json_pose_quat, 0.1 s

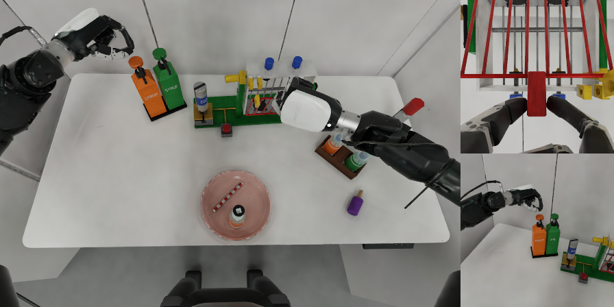R 533 -165 223, 94 6 -33, -6 100 0, 17, tips 6 129 182, 8 169 176, 0 118 110, -25 125 117, -49 124 113. L 637 227 255, 16 -63 -76, 94 -15 32, 0, tips 1 146 180, 3 157 179, 10 119 114, 34 124 118, 58 125 113. Camera 151 2 717, 40 -3 -92, -2 -100 3
{"right": {"position": [0.533, -0.165, 0.223], "rotation": [0.578, -0.023, 0.815, 0.019], "gripper": 0.017, "thumb": [0.006, 0.129, 0.182], "index": [0.008, 0.169, 0.176], "middle": [0.000, 0.118, 0.110], "ring": [-0.025, 0.125, 0.117], "little": [-0.049, 0.124, 0.113]}, "left": {"position": [0.637, 0.227, 0.255], "rotation": [0.317, 0.746, 0.571, -0.134], "gripper": 0.000, "thumb": [0.001, 0.146, 0.180], "index": [0.003, 0.157, 0.179], "middle": [0.010, 0.119, 0.114], "ring": [0.034, 0.124, 0.118], "little": [0.058, 0.125, 0.113]}}

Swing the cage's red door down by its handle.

{"right": {"position": [0.498, -0.167, 0.206], "rotation": [0.576, -0.025, 0.817, 0.017], "gripper": 0.005}, "left": {"thumb": [0.001, 0.145, 0.180], "index": [0.003, 0.156, 0.179]}}
